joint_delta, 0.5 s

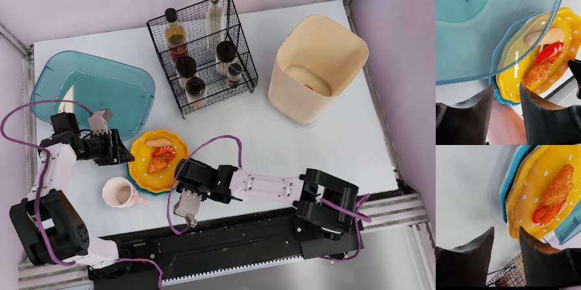R joints 63 107 65 -17 1 -89, 231 69 50, 25 45 -86, 41 75 52, 36. L joints 9 101 61 -44 36 14, 297 255 59, 19 -58 -79, -20 -81 55, 36. Camera 25 17 1046, 26 -4 -97, -17 -99 -1

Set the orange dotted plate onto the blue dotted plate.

R501379530339491489501 L559450613275495584501
